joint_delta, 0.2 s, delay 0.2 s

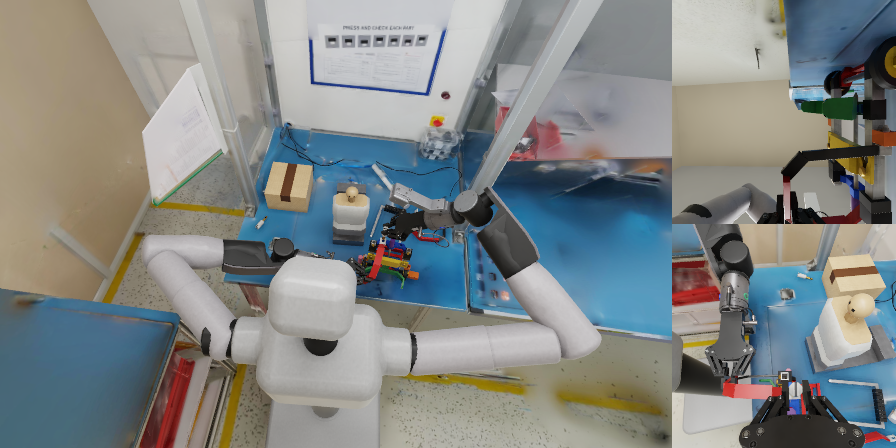R joints -15 108 34 -114 74 36 60, 342 -149 280, 15 67 -73, 98 -20 2, 14. L joints -86 49 111 -121 109 13 21, 237 -108 174, -14 -98 -11, 99 -15 1, 7. Camera -199 -34 1173, 52 3 -85, 7 -100 1

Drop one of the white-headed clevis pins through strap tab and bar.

R497499498500498499497486 L500500500500500500500493
